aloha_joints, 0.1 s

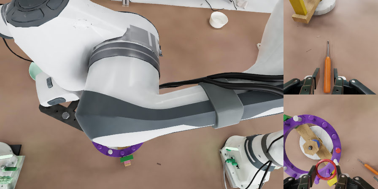R joints 47 19 33 -100 -13 115 -70, 151 80 245, 1 -3 -100, 42 91 -2, 45. L joints -5 24 -22 -125 -23 125 143, 363 233 61, -51 -27 -82, -47 88 0, 32. Camera -3 7 706, 38 -11 -92, -4 -99 10
[-0.087, 0.425, -0.385, -2.188, -0.400, 2.174, 2.488, 0.36, 0.825, 0.338, 0.577, -1.746, -0.227, 2.000, -1.225, 0.51]

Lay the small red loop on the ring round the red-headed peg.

[-0.087, 0.425, -0.385, -2.188, -0.400, 2.174, 2.488, 0.36, 0.899, 0.495, 0.563, -1.587, -0.275, 1.973, -1.171, 0.05]
